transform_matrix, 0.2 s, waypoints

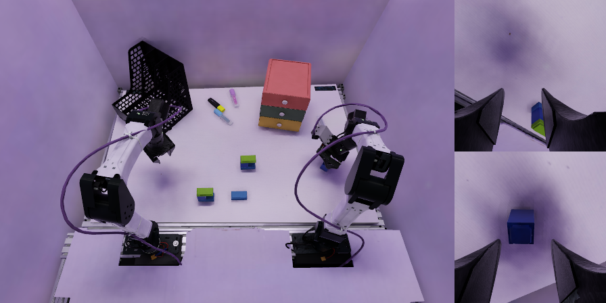R 307 -386 55, 20 27 -94, 80 -59 0, 59. L 285 268 149, 23 22 -95, 67 -74 -1, 44. Camera -185 8 952, 52 2 -86, 0 -100 -2
right matrix: 0.561 0.804 0.197 0.307 0.757 -0.594 0.271 -0.386 0.335 -0.003 -0.942 0.055; gripper: 0.059
left matrix: 0.708 0.667 0.230 0.285 0.630 -0.745 0.221 0.268 0.319 -0.011 -0.948 0.149; gripper: 0.044

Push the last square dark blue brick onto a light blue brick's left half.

right matrix: 0.565 0.802 0.191 0.306 0.755 -0.597 0.273 -0.381 0.333 -0.010 -0.943 0.042
left matrix: 0.709 0.667 0.229 0.285 0.630 -0.745 0.220 0.268 0.317 -0.012 -0.948 0.149
